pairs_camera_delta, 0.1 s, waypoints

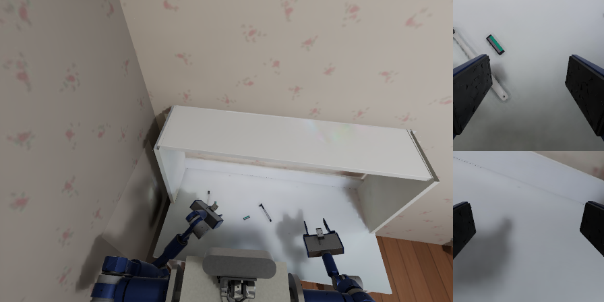R 445 364 1141, 6 -48 88, 97 -19 -17, 86. L -59 328 1208, 27 20 94, 75 57 -34, 60. Camera 1240, 1 -63 -78

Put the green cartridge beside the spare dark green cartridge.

R: position x=+0 y=+0 z=+0 | L: position x=+82 y=+7 z=+16 rotation rx=-7.7 ry=+1.6 rz=+11.7
